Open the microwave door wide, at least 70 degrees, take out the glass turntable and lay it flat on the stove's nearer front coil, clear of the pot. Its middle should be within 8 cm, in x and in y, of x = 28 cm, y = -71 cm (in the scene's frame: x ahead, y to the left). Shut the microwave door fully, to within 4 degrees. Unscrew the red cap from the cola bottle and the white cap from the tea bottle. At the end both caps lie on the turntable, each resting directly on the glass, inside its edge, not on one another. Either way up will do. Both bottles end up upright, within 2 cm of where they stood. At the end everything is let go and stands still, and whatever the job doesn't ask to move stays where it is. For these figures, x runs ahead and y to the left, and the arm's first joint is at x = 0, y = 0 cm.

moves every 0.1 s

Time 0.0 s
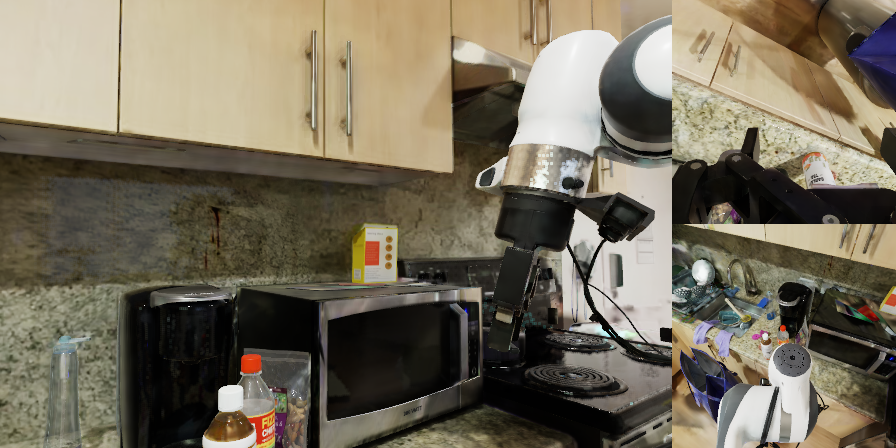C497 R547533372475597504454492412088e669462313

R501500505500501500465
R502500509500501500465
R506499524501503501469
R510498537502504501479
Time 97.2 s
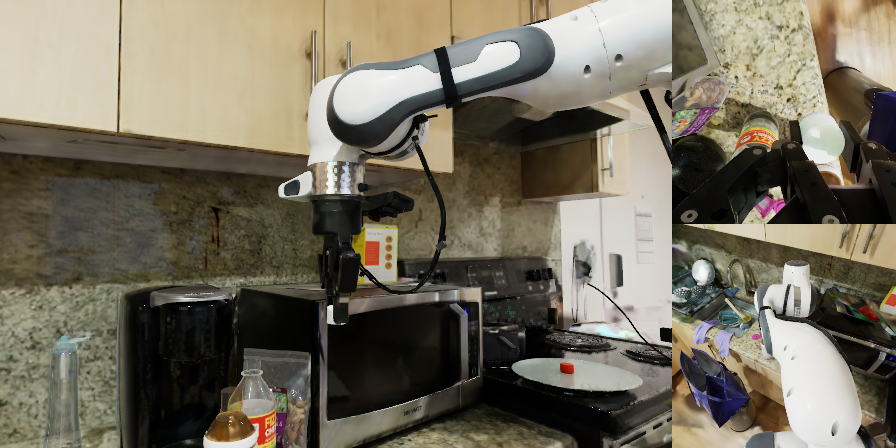C497 R502530411500600498530498405032e608461356

R584500551502530502490
R583499550502530502490
R581499549502531502490
R579500549501531502490
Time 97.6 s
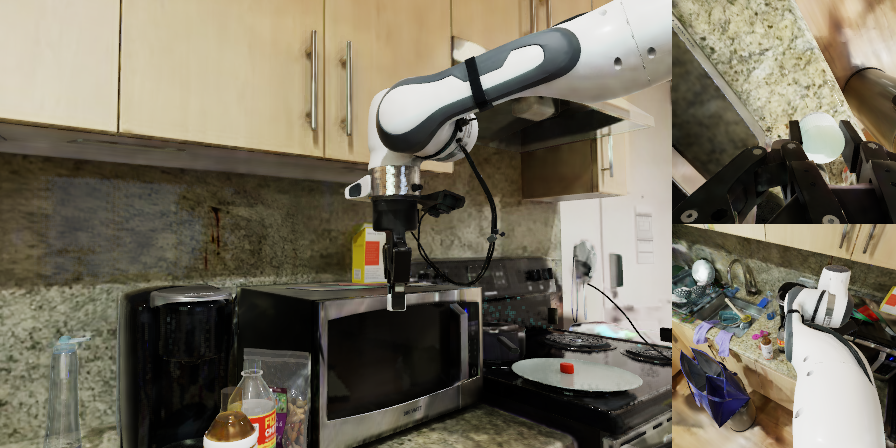C497 R529528432500600500501500400032e616457350

R577500550501531502490
R576500550501531503490
R575499550501531503490
R574499550501531503490
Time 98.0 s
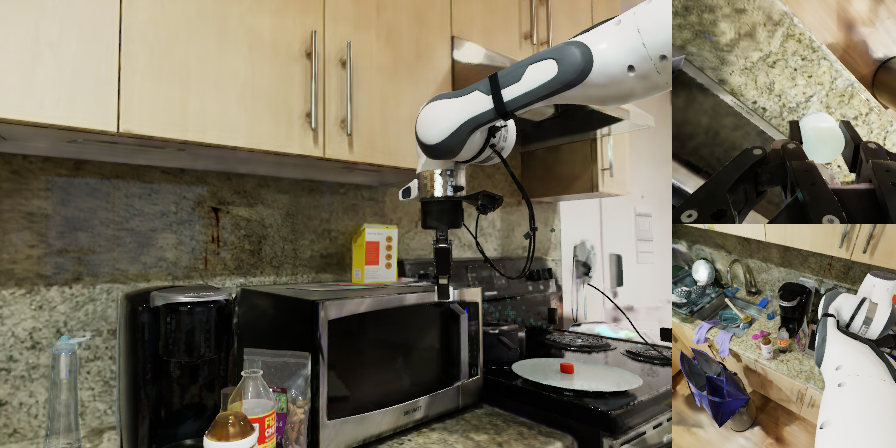C497 R553527450501600501473501404032e621456351

R572498550501531503490
R570496552501531503490
R569497554500528503490
R569499557500526503490
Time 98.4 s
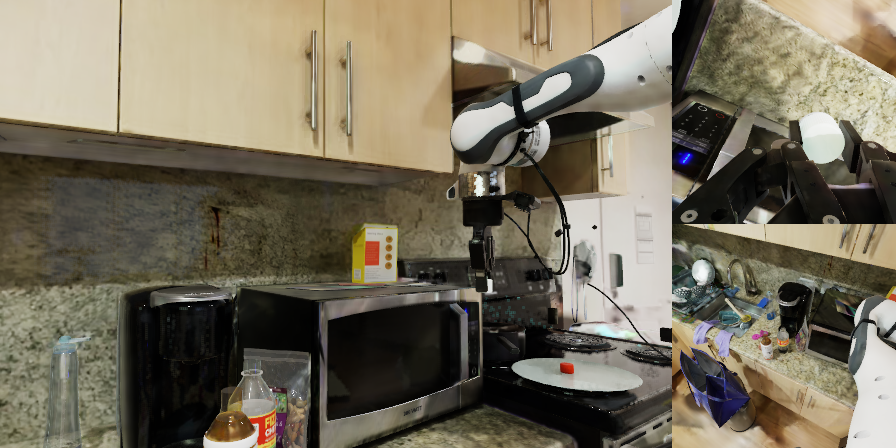C497 R573525464500600502451502413032e624456354

R570503558499522502490
R571506558499519502490
R572509558499514501490
R573510558499510501490e509523547
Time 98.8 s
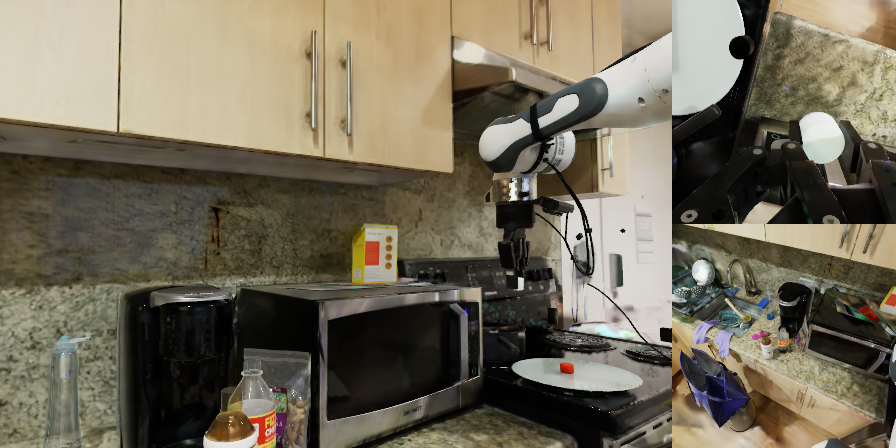C497 R599526483500600503435502424032e628460365

R574513558499506501490e510527549
R574515558499503501490
R569526551499502502490
R566536545499501503490
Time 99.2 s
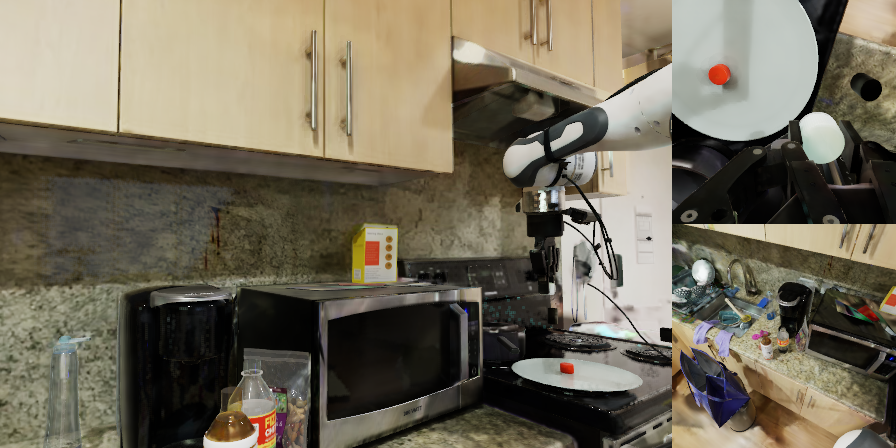C497 R622531498502600502432503426032e631467377

R562553531499501503490
R558564522500501503490
R550573513501502504490
R545577505501502504490
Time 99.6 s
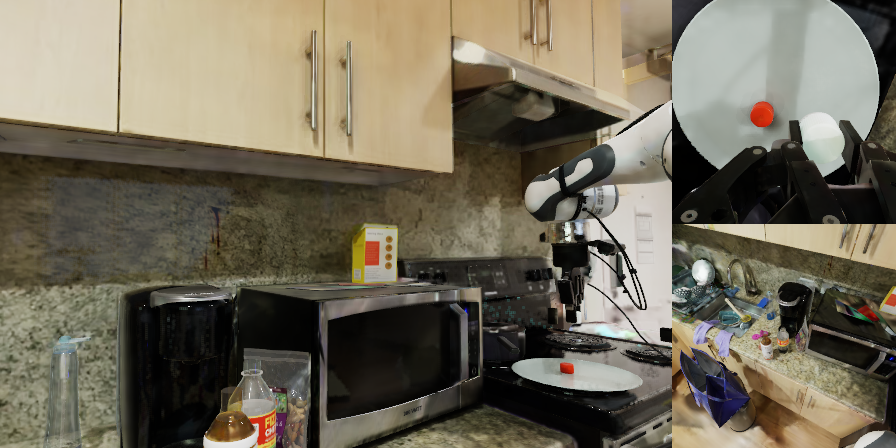C497 R641550505502600500433501426032e636474385

R531574499502502504490
R519568496502502504490
R508554496503502504490
R502542496503502504490
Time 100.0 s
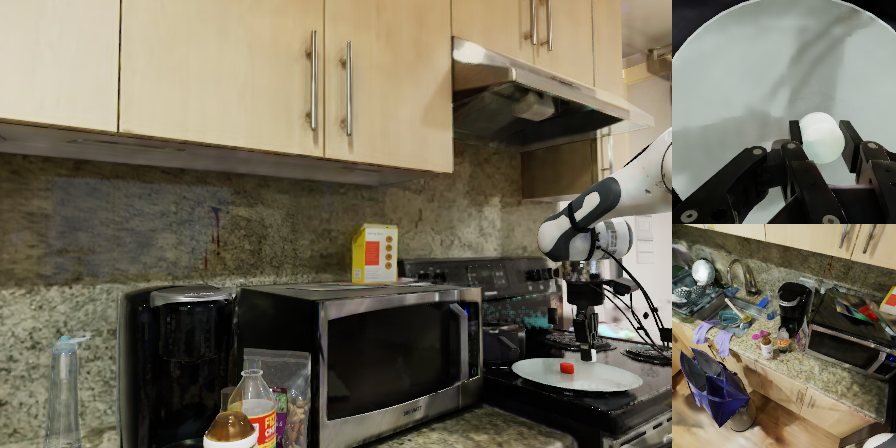C497 R647571505502600499433501426032e639478389

R501529496503502504490
R501521496502503504490
R501516497502503504490
R501514498503503503490
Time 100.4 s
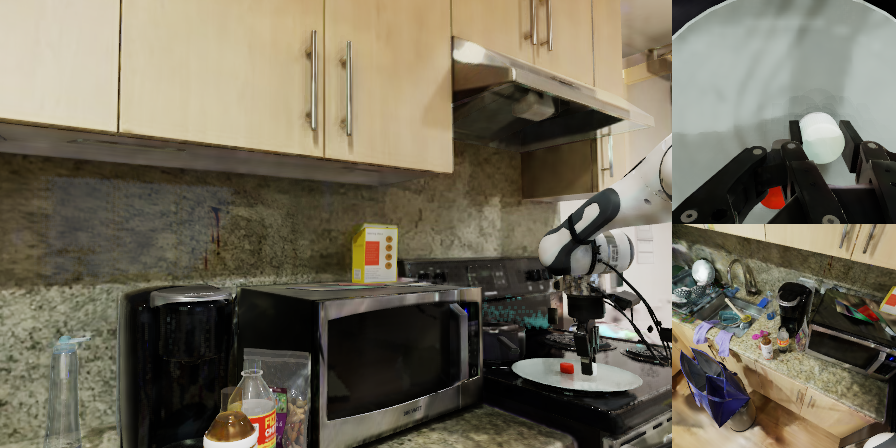C497 R647577505502600499433500425032e639479390

R501511498503503503490
R501508498503503503490
R502505498502503503490
R502503498502503503490
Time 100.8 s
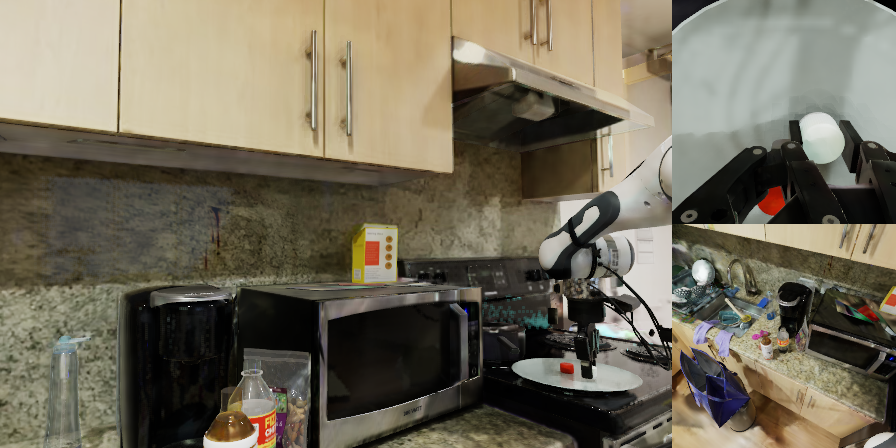C497 R647579505502600499433501425032e639479390

R502503498502503503490
R502503498502503503490
R502503498502503503490
R502503498502503503490
R502502498502503503490
R502501497502502502490
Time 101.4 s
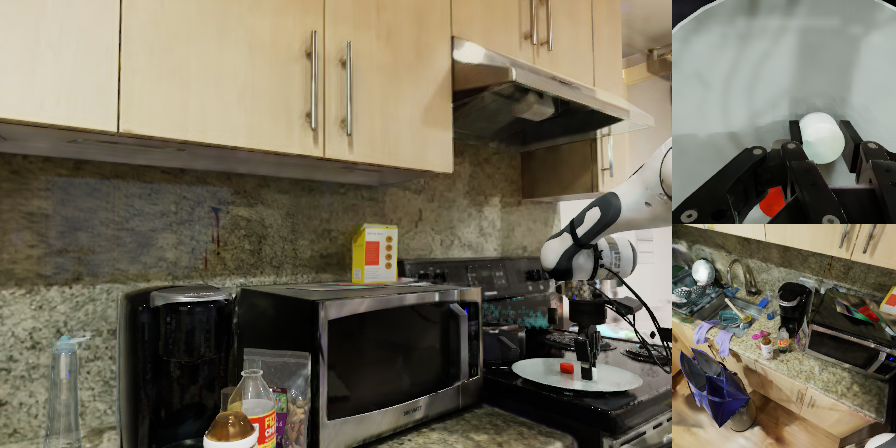C497 R647580505500600501432500427032e639479390

R501499497
R499498496
R499497496
R499497496
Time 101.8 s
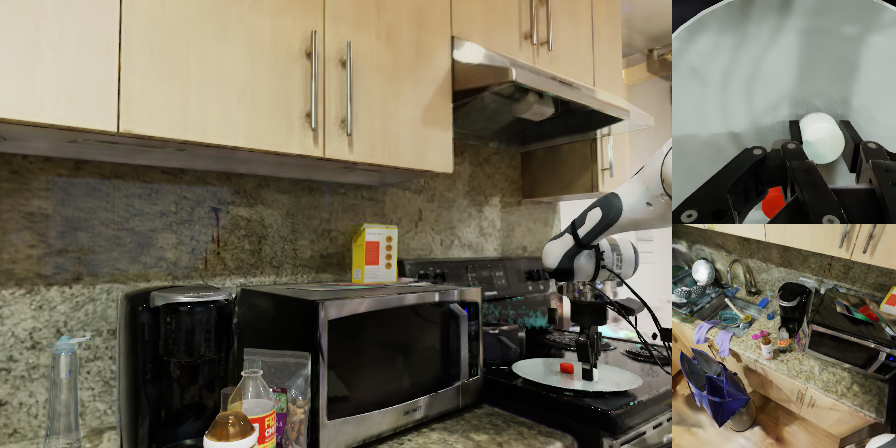C497 R647580505500600501432501427032e639479390

R499497496500500501516
R499497496500500501516
R499497496500500501516
R499497496500500501508
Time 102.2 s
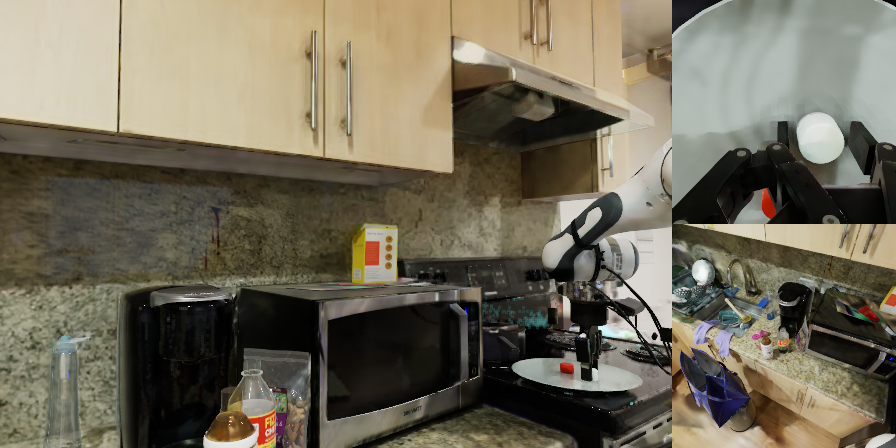C497 R647580505500600501432501427048e639479390

R499497496
R499497496
R499497497
R499498498
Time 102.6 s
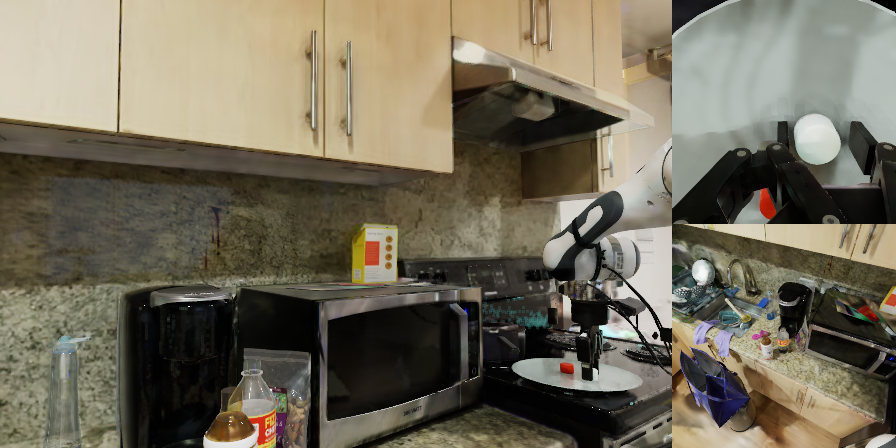C497 R647579505499600501432500427048e640478389

hold
hold
hold
R499496500
R500491501
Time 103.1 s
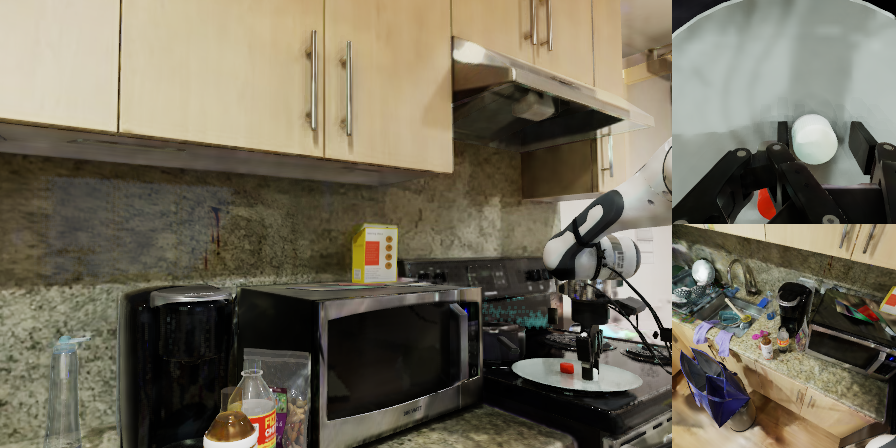C497 R647579504499600501432500427048e639478389

R500478501
R500467500
R499451499499500500539
R499440498498500500539
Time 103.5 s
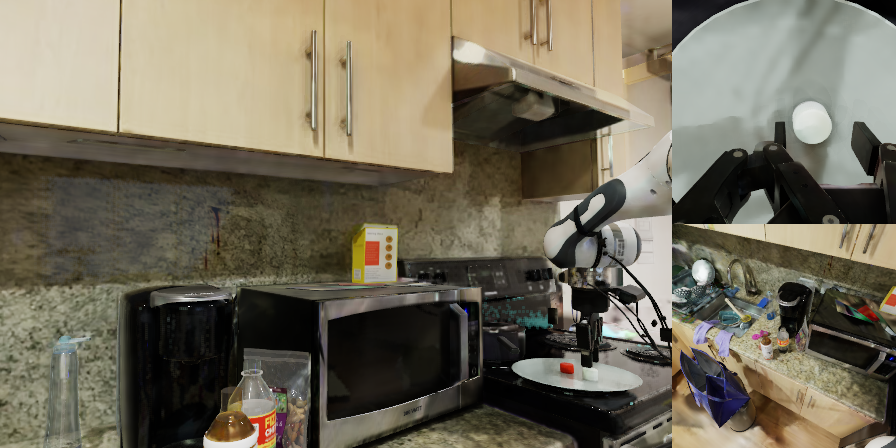C497 R647570505499600503432501427057e639475386

R499440499498500500536
R499445500498500500526
R500461500498500501517
R500474501498500501508
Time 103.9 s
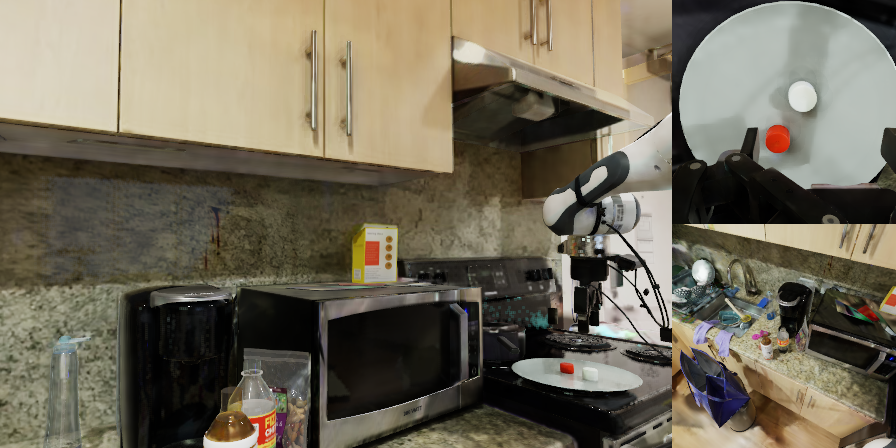C497 R647554504499600504432502427088e639472383

R501488501
R501496502
hold
hold
hold
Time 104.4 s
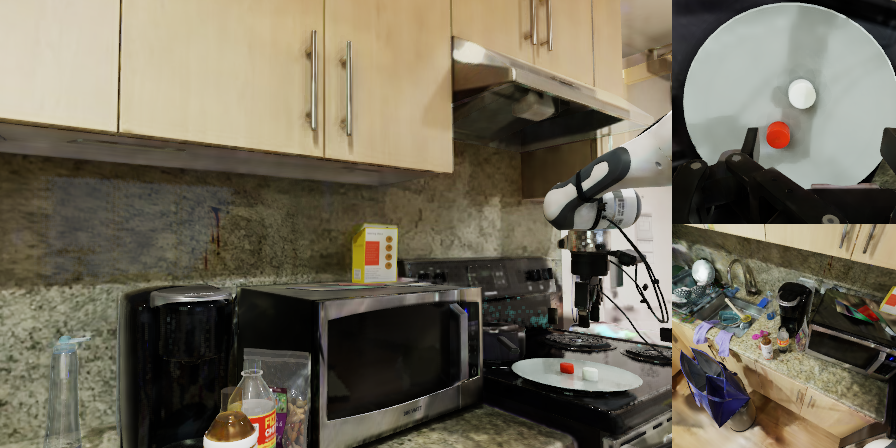C497 R647552504499600503432502427088e639472383

hold
R500500503
R500501504
R500502504
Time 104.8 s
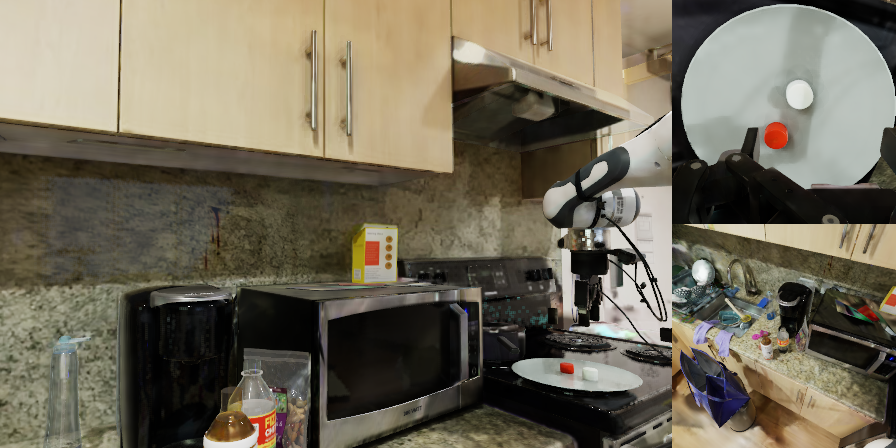C497 R647551504499600502432500427088e639472383

R500501503
R500501502
hold
hold
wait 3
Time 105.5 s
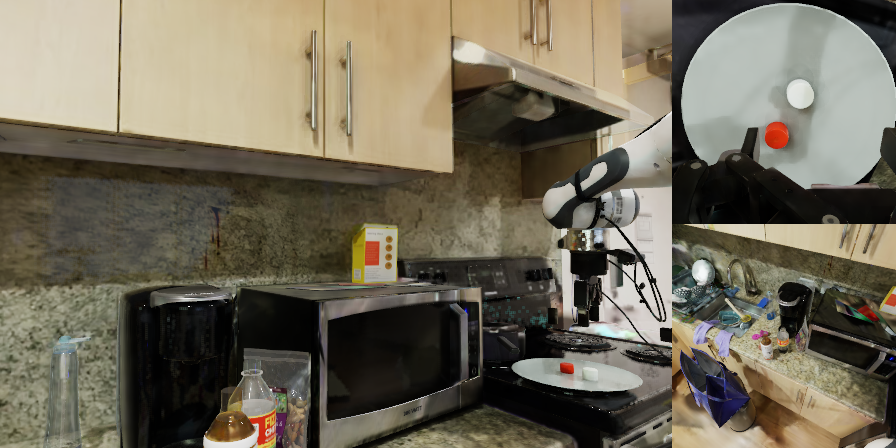C497 R647552504498600502432500427088e639473384

hold
hold
hold
hold
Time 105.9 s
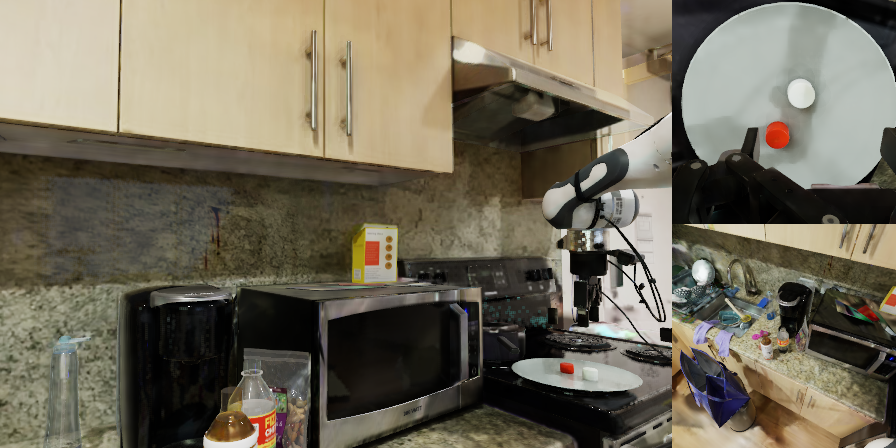C497 R647552505498600501432500427088e639473384

hold
hold
hold
hold
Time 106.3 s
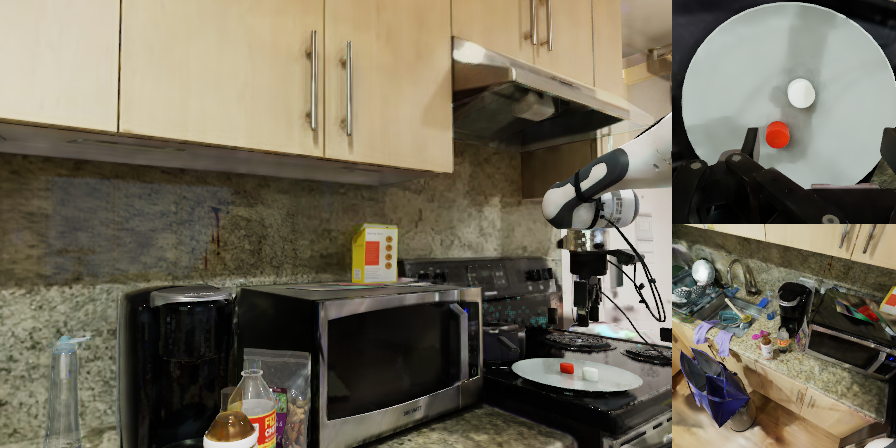C497 R647552505498600501432500427088e639473384

done
